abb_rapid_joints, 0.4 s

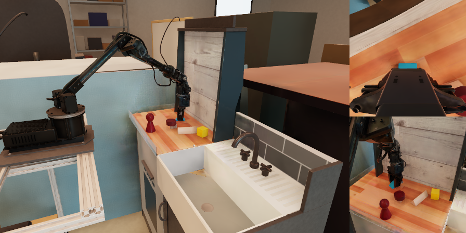R joints 23 54 -26 1 61 45, 413 172 16, 0 0 -100, -39 -92 0, 28. Camera 65 -680 362, 33 88 -35, 94 -35 0
MoveAbsJ [22.7,54.4,-26.0,1.4,60.8,44.7], vmax, fine, tool0;
g_MoveTo 27.9;

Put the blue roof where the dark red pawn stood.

MoveAbsJ [22.7,54.4,-26.0,1.4,60.6,44.7], vmax, fine, tool0;
g_MoveTo 41.6;
